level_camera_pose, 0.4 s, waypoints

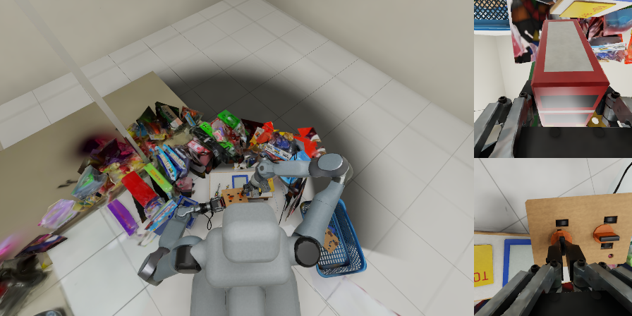R 26 1332 456, -44 88 -15, -85 -47 -26, 7. L -52 1381 432, 95 10 31, -31 1 95, 50. Camera 1647, 0 88 47, 100 1 0
R507833364456588485415453474007 L487845358595510531469501595050

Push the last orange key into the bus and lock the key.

R506834364456589485415454474000 L487845358595510531469501595009
